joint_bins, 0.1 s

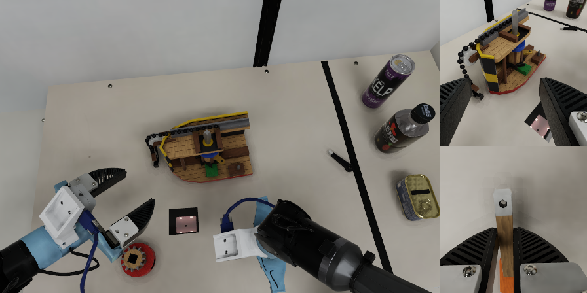R joints 42 84 -45 1 57 -48, 162 -132 45, -2 -1 -100, 100 1 -2, 15. L joints -5 70 -25 84 -43 -57, 281 104 155, 57 -71 -41, -78 -62 0, 71. Camera 121 -39 710, 38 -4 -92, -11 -99 0

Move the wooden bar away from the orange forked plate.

130 131 129 128 124 132 0 128 128 128 128 128 128 192
